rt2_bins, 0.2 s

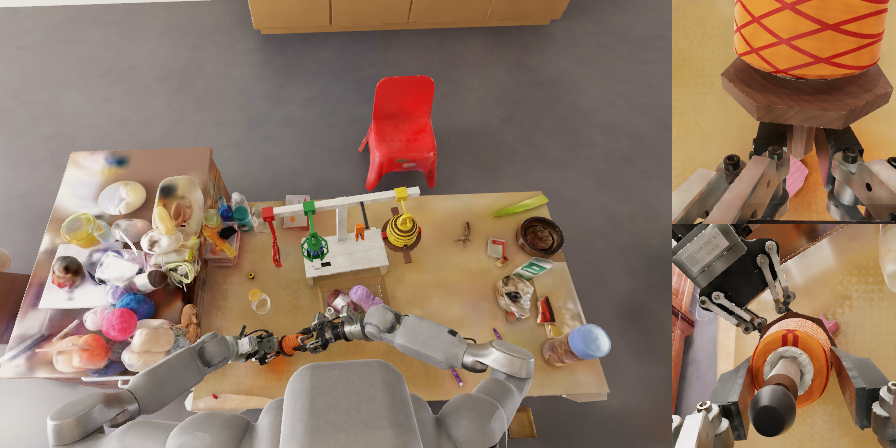R 291 136 140, -6 87 -49, 92 -15 -37, 52. L 284 184 69, 15 -58 -80, -98 -18 -5, 16. Camera 32 10 1451, 46 -1 -89, -4 -100 -1

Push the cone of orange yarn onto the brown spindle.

0 128 128 128 128 128 128 205 128 128 128 128 128 128 255
